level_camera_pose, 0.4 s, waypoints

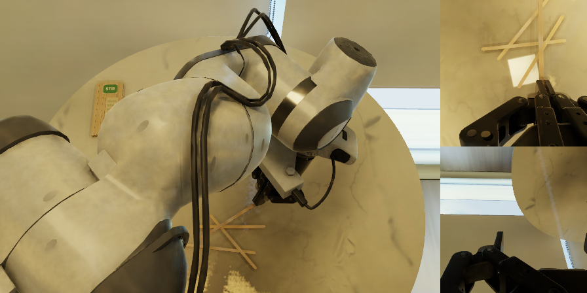R 361 582 343, -1 89 45, -100 -1 -1, 88. L 73 879 409, -33 92 -22, -53 2 85, 4. Camera 958, 0 86 51, 100 0 0
R590645336499589545400499499088 L518720352467592478447502585004

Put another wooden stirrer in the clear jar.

L516700353484599496470500595000
